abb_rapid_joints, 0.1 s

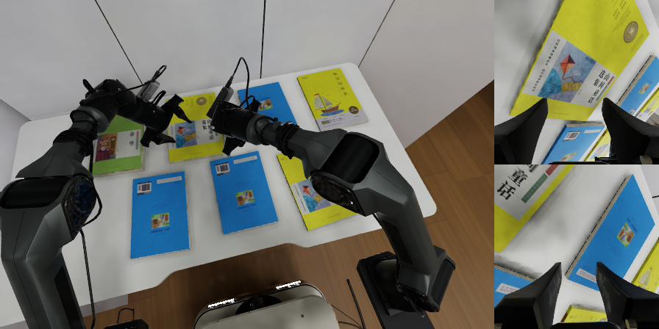R joints 36 138 -108 -33 61 12, 458 -75 60, 37 -27 -89, 57 -69 45, 44. L joints -8 142 -117 -28 62 -27, 504 118 67, 9 -45 -89, 46 -77 44, 69. Camera 93 9 664, 39 -9 -92, -23 -97 0
T_ROB_R: MoveAbsJ [35.9,137.5,-108.1,-33.0,60.5,12.2], vmax, fine, tool0;
T_ROB_R: g_MoveTo 43.6;
T_ROB_L: MoveAbsJ [-8.1,142.1,-117.2,-28.0,61.8,-27.0], vmax, fine, tool0;
T_ROB_L: g_MoveTo 69.3;

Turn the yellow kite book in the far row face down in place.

T_ROB_R: MoveAbsJ [32.6,138.1,-110.8,-20.5,56.3,25.9], vmax, fine, tool0;
T_ROB_R: g_MoveTo 25.8;
T_ROB_L: MoveAbsJ [-7.3,142.8,-117.9,-25.4,65.6,-15.5], vmax, fine, tool0;
T_ROB_L: g_MoveTo 69.7;
